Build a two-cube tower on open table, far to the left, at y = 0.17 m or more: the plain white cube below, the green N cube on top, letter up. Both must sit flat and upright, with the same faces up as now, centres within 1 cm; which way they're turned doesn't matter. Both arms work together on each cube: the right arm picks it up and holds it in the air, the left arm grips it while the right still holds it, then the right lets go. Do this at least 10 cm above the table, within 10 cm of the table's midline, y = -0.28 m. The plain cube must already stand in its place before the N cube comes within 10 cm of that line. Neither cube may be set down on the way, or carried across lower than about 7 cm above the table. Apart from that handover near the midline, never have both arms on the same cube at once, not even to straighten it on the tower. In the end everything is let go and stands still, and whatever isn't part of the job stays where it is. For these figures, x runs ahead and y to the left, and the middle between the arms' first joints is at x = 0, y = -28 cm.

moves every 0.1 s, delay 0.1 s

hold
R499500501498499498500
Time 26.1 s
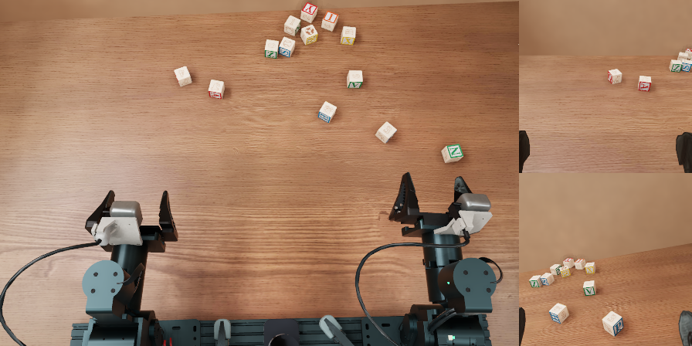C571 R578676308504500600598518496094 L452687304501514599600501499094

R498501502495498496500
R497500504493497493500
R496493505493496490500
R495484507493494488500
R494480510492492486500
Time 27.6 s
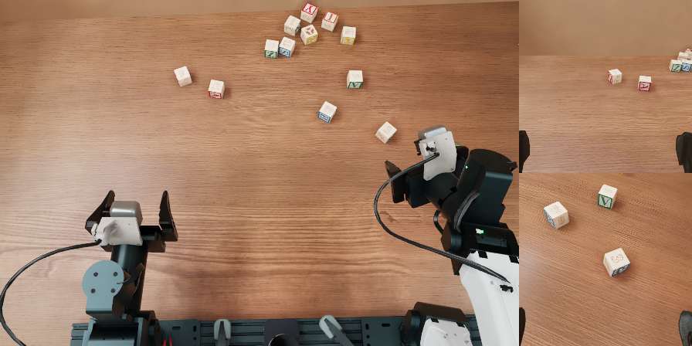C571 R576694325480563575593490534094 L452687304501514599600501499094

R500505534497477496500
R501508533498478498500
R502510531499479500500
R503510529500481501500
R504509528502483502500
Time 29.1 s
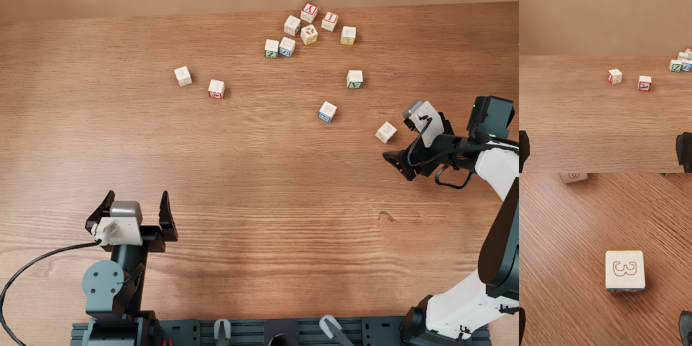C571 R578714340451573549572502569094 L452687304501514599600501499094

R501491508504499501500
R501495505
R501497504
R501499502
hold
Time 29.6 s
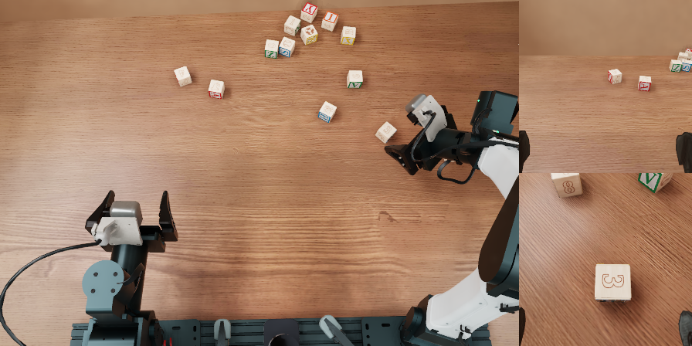C571 R579712343450570551571500570094 L452687304501514599600501499094

hold
hold
R499504504499500500466
R497507507499501500466
R495514510499501500485
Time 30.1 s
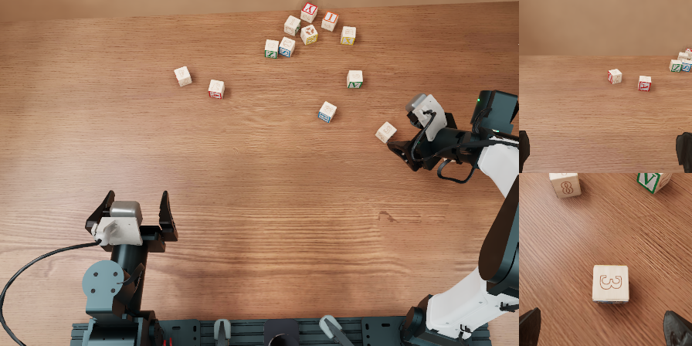C571 R579713344450570551571500570068 L452687304501514599600501499094

R493517510
R491519508
R492513505
R494511503
R496510502
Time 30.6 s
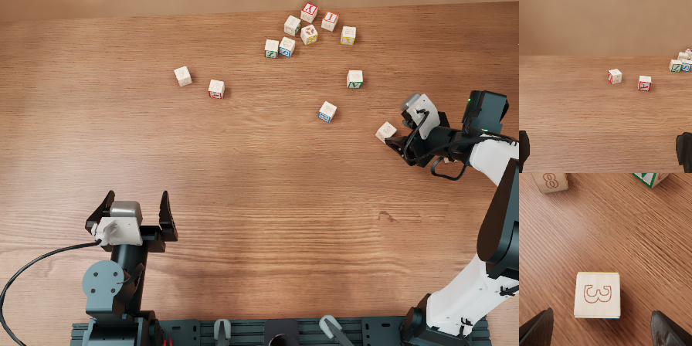C571 R578718347450569552572500570061 L452687304501514599600501499094

R495511501
R494512500
R494511499
R495513497
R495513497
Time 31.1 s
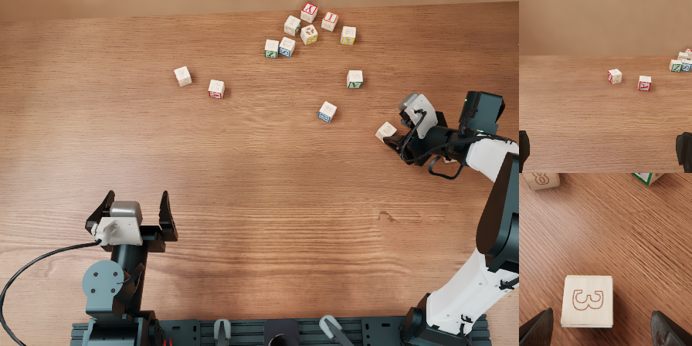C571 R578721349450569553572499570061 L452687304501514599600501499094

R495512496
R494510494497501499500
R494508494497501499500
R494508492496501500500
R493509491495501500500
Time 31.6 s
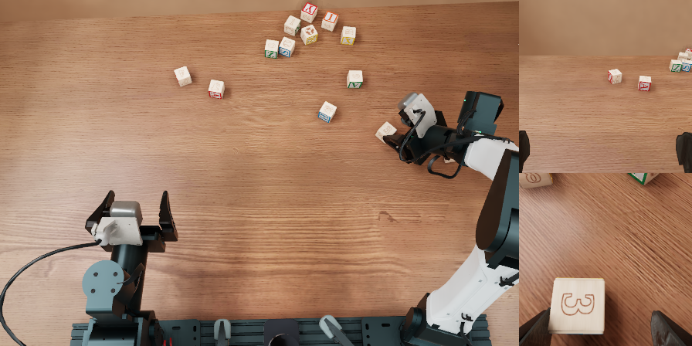C571 R579722350451568554572497569061 L452687304501514599600501499094

R493509491496500500500
R494508491496500500500
R497506493497500500500
R499503496
R499502497
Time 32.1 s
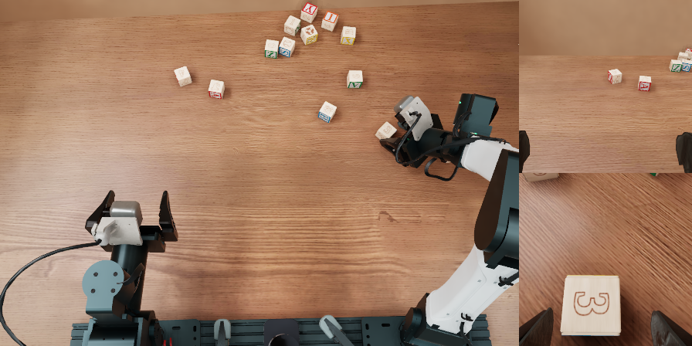C571 R577723348451570552572499569061 L452687304501514599600501499094

R499501498
hold
hold
hold
hold
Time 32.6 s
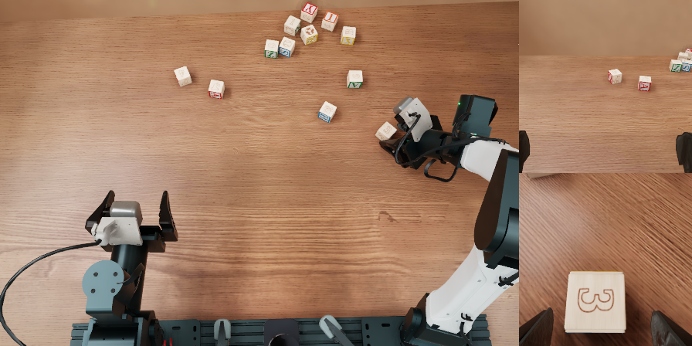C571 R577724348451570551572500569061 L452687304501514599600501499094

R500499500500500500460 L502500501500501500466
R500499500500500500460 L505501503500503500466
R500499501501500500479 L508502505499507500485
R500499501501500500490 L512505506497511500500
R500493501501500500490 L516507507495515501500
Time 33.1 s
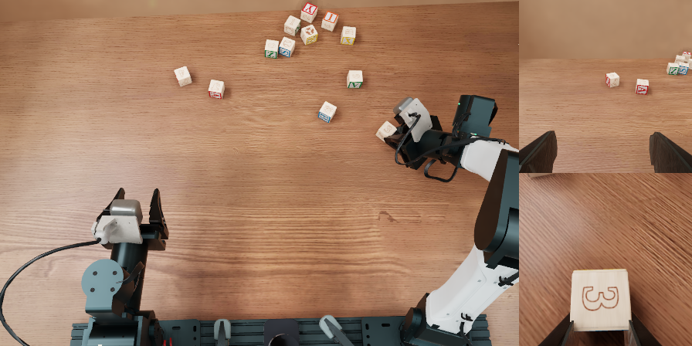C571 R577724348451571551572500569029 L453686305503514599600500496060

R500487501501500500490 L519505507496518502500
R500473501 L521503506497520502500
R501459503 L522500505498521502500
R500446509505496499490 L522497505499522503500
R500438516509492498490 L522494505500522503500
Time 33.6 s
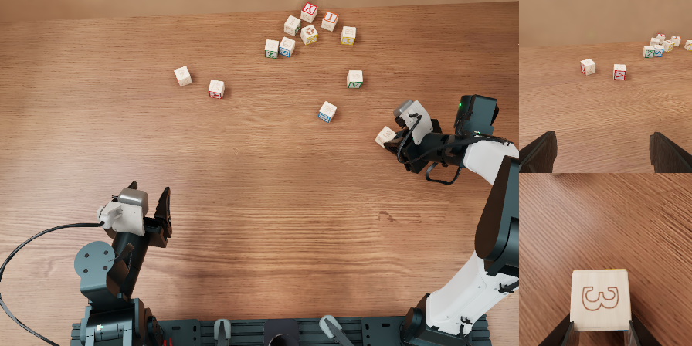C571 R576721343449573545572508569029 L457691308521521595598498479060

R492439515511487498490 L521489505502522503500
R484443510511484498490 L521484506503521503500
R473452506511482499490 L520484507504521503500
R466458504512481499490 L519484508504521503500
R461466502511481500490 L517486507504520504500
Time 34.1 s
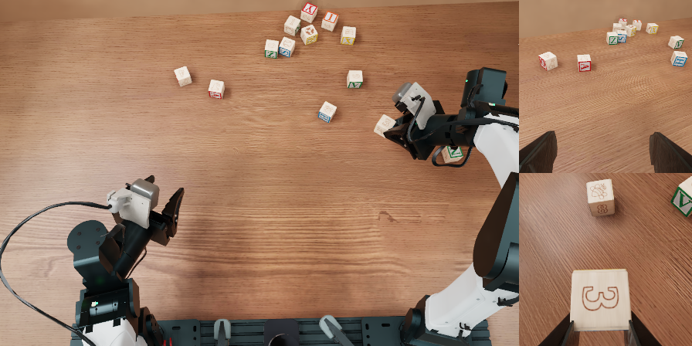C571 R569706343443574537561508579029 L464693310542527587590496457060

R460471500510482500490 L517485507504520504500
R459475499510482501490 L516484508506520504500
R459475499509482501490 L516484509506520504500
R459475499509483502490 L516486508505520504500
R459476499509483502490 L516486508506520504500
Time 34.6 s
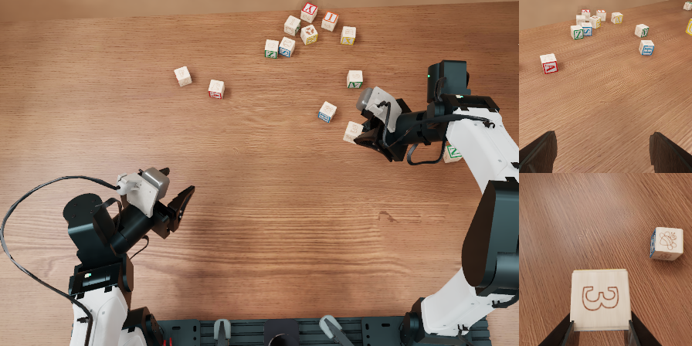C571 R552703338436573523541507591029 L470694312560531574579495439060

R458478498508483502490 L516487508506520503500
R458478498508483502490 L516488508506520503500
R458479498507483503490 L517487508506521503500
R458483497506484503490 L518487508507521503500
R457486497505484503490 L517487508508521503500
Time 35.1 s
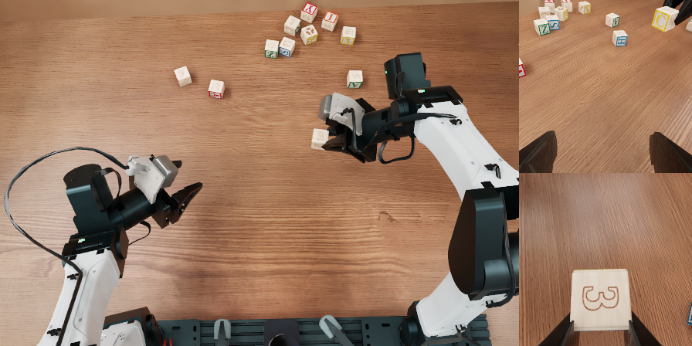C571 R535699333432572511519504598029 L474695314573535559565493424060

R457489496504484503490 L517487508509521503500
R457489496503483503490 L517487509509521503500
R457488497503484503490 L516488510510521502500
R457488497504484503490 L516488510510520502500
R460489497504485504490 L515488510511519501500
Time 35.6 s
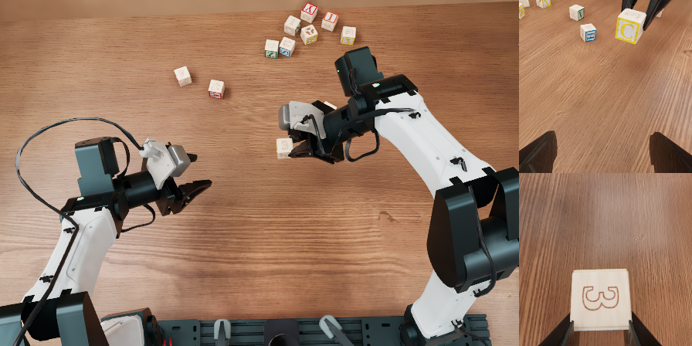C571 R517697328431572495497504600029 L479696316583539540546491412060

R470490500504488504490 L512488509511516500500
R475491502503491504490 L510488509511512500500
R478491502503492503490 L510489508509510499500
R478490501503493503490 L511489507507508499500
R480491502503493504490 L509491507506507498500
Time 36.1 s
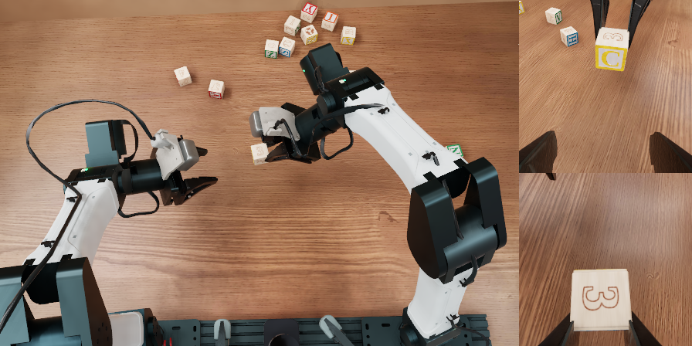C571 R506696325432572486483503599029 L483695318587540529533496406060

R484492503503495504490 L508491507505506498500
R488493505502496503490 L506491506504505498500
R488492504502497503490 L507491506504504498500
R487492504503497503490 L507491506504504497500
R487492503502497503490 L507491506504503497500
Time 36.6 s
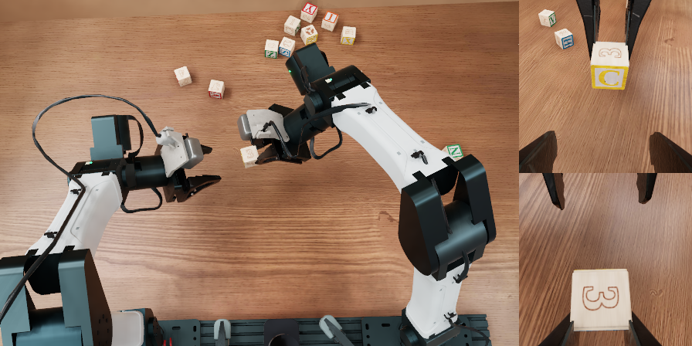C571 R502696324432572483478503598029 L485695318588540526529497404060

R486492504502498503490 L506491508504503497500
R489493505502498503490 L506491507503502497500
R492493505501499503490 L505491506503502497500
R494493506502500503490 L504491505503502497500
R495493506502500503490 L504491504502502497500
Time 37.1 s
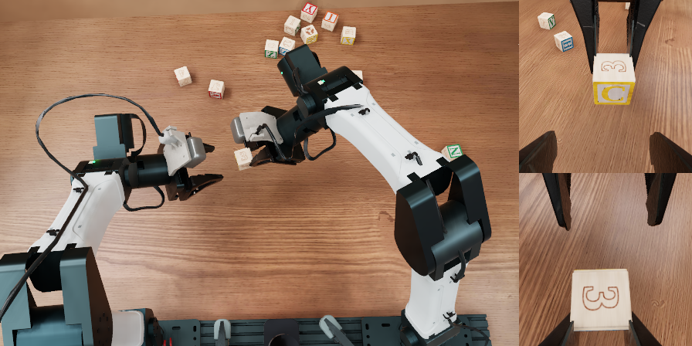C571 R500696323432572482476502597029 L486695319588540526529499404060

R495493506501500503490 L504491504502502497500
R495493506501500503490 L503491505502502497500
R495493506 L503492505502502498500
R497496503 L502494503
R499498502 L501497500
L501499500
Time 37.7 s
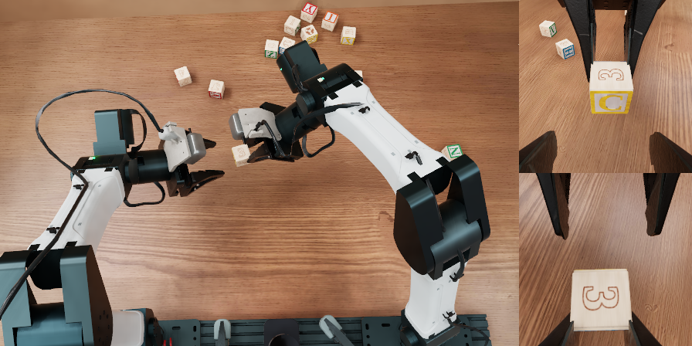C571 R498694324431570482476500597029 L486693321589538525527500404060

L500501499
hold
hold
hold
hold
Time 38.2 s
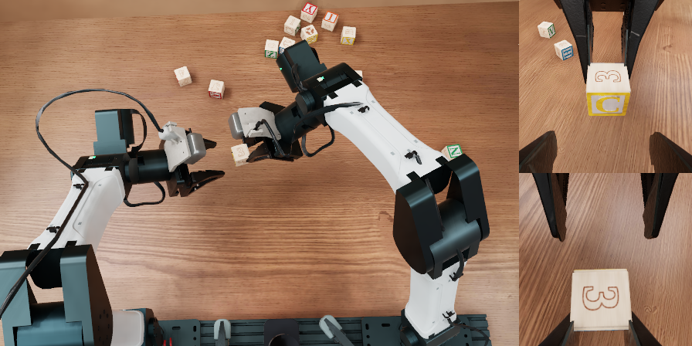C571 R498694325431570482476500597029 L487693320589537525527499404060

L505500502
L511500503
L515501503
L513503501497498500500
L509506499495497501500
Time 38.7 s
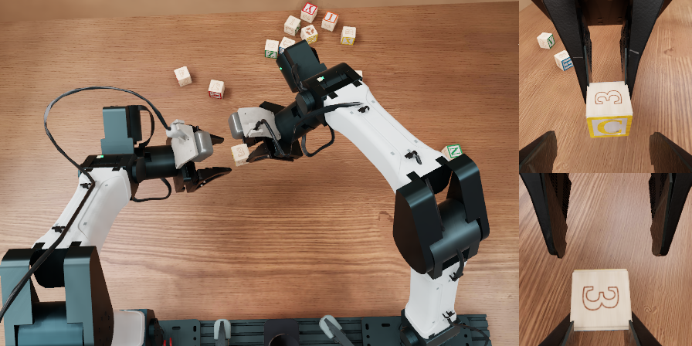C571 R498694325431570482476500597029 L490691322590535524524505403060

L507509497494496501500
L506510497494496501500
L506510496494496501500
L506510496494497502500
L503510495494497502500
